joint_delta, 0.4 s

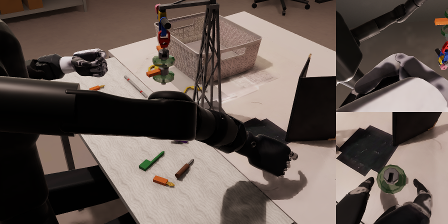R joints -74 -38 109 37 104 13 -49, 634 -287 43, 58 40 -71, 56 -83 -1, 73, tips 6 78 173, 7 166 178, -12 101 122, -23 102 121, -37 101 123. L joints 0 42 -14 -23 -42 -4 -14, 309 159 192, -17 -87 47, 98 -10 16, 23, tips 29 111 162, 31 158 167, 30 111 106, 50 114 101, 65 118 97. Camera 47 -779 683, 39 72 -58, 88 -48 -1

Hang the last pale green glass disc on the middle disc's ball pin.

R502525535537517484520507i500500500m500500500 L504498499501505497501507t500500500i500500500
